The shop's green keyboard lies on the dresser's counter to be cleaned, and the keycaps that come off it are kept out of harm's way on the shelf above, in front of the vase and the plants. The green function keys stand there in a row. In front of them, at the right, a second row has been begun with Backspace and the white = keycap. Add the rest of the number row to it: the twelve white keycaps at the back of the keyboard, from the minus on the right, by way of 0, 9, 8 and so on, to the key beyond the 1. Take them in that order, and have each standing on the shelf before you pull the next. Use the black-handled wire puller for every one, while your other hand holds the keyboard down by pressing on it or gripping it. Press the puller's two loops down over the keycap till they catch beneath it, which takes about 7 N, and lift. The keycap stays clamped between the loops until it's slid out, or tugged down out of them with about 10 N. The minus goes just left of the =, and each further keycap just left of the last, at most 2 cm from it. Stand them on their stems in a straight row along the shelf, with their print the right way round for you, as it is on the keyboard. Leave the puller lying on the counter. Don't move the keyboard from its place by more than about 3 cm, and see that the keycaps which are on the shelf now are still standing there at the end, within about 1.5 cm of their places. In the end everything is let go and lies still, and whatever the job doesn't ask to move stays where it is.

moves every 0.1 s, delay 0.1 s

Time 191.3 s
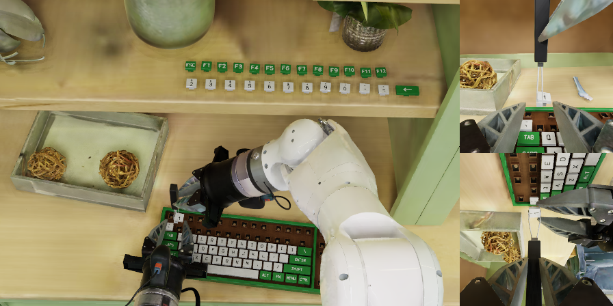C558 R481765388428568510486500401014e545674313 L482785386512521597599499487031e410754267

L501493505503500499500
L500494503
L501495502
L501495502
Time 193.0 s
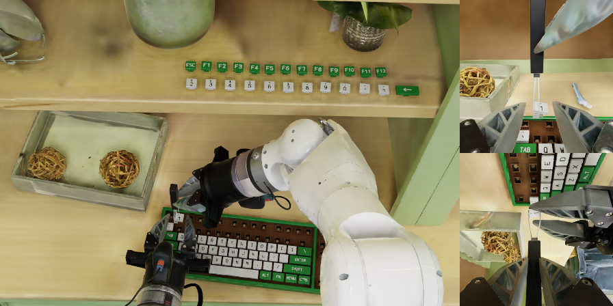C558 R481765388428568510486500401014e545674313 L484783387513517598599498487031e411754268

hold
hold
L500501500500500501468
L500501500500500500468
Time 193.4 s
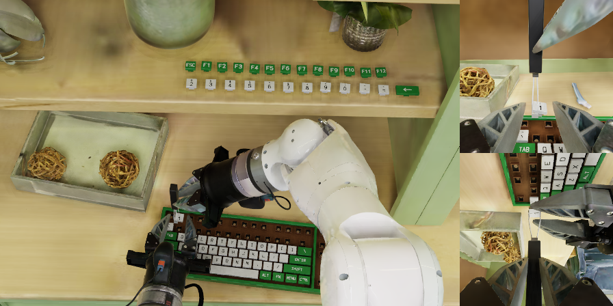C558 R481765388428568510486500401015e545674313 L484783387513517598599499487025e412754268

L500501500500500500482
L500501500500500500485
L500501500500500500485
L500501500500500500485
R499495500
R499491500
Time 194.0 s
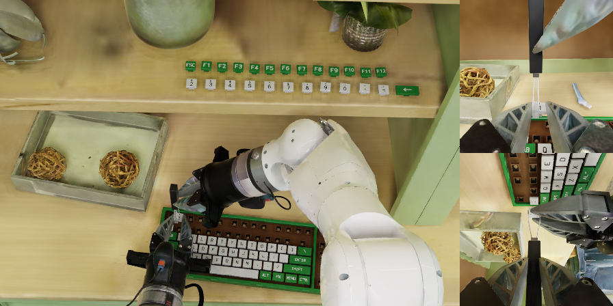C558 R481765388428568510486500401014e545673313 L484783387512517598599499488015e412754268

R499485500
R499481500 L499502499
R499486501 L497501488
R500496500 L497496477
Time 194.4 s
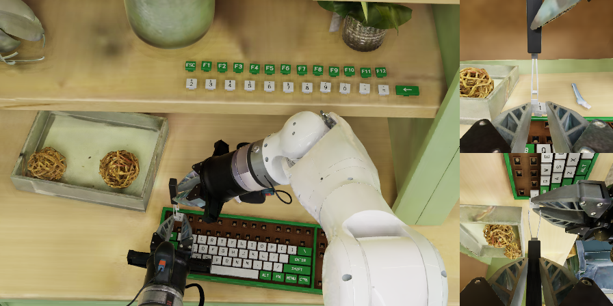C558 R481760388428568510486500401014e545671312 L484783387513517598599499487015e411754267

R500501499 L495487472
L494478472501500500490
L495480481
R499503499 L495476492502499500490
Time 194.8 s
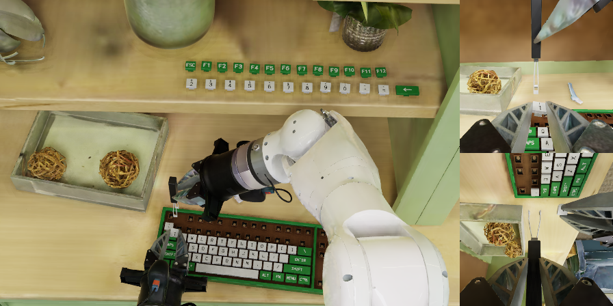C558 R481759388428568510486500401014e545670312 L482778377513517598599499487015e406752262

R498505499 L493467498503499500490
R497507500 L493460500504499499490
R498504500 L495473501
R497504500 L496473502503500500490
